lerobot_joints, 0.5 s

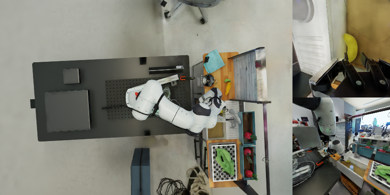R joints -28 78 22 -101 25 203 -144, 602 -96 -41, 42 1 -91, -91 -2 -42, 33. Camera 12 62 2009, -1 -3 -100, 100 -1 -1
{"j1.pos": -27.8, "j2.pos": 78.2, "j3.pos": 22.3, "j4.pos": -100.6, "j5.pos": 25.1, "j6.pos": 203.1, "j7.pos": -144.0, "grip.pos": 39}

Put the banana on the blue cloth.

{"j1.pos": -27.0, "j2.pos": 84.2, "j3.pos": 22.0, "j4.pos": -92.8, "j5.pos": 23.3, "j6.pos": 201.8, "j7.pos": -144.3, "grip.pos": 38}
